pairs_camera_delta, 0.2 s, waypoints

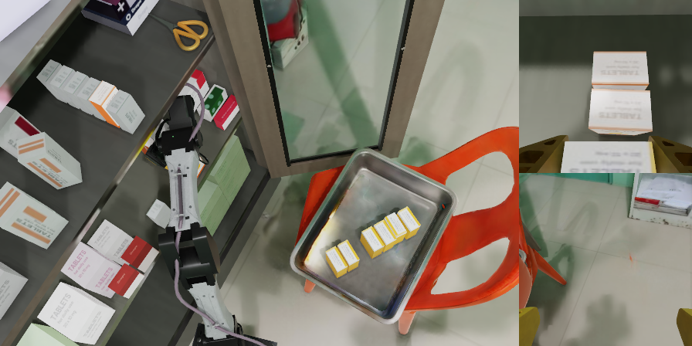R 668 200 885, 25 -55 79, 97 15 -20, 94. L -256 -73 1233, -56 1 83, 46 -83 32, 50. Camera 1289, -12 -38 -92

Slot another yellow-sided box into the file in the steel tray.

R: position x=+0 y=+0 z=+0 | L: position x=-10 y=+22 z=-27 rotation rx=+1.8 ry=+0.7 rz=+1.7 grip=-41
